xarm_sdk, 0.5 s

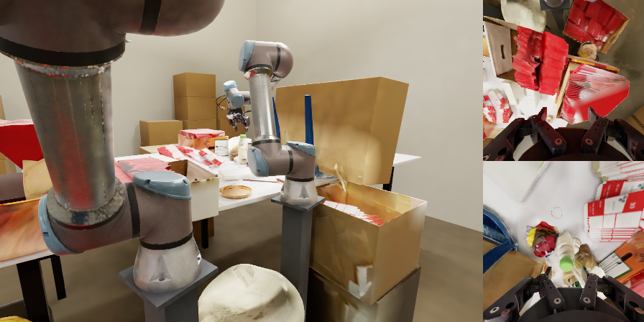R 602 -655 227, 12 -48 -87, 97 23 0, 68. L 369 363 440, 50 -2 -87, 4 100 -1, 88. Camera -472 603 385, 63 -74 -21, -76 -65 0
right.set_servo_cartesian([601.8, -655.0, 227.4, 179.7, 29.8, 103.1])
right.set_gripper_position(658)
left.set_servo_cartesian([369.3, 363.2, 440.3, -179.5, 30.1, 178.2])
left.set_gripper_position(850)

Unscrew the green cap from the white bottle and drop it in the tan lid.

right.set_servo_cartesian([602.5, -659.0, 225.3, 179.6, 29.9, 102.6])
right.set_gripper_position(661)
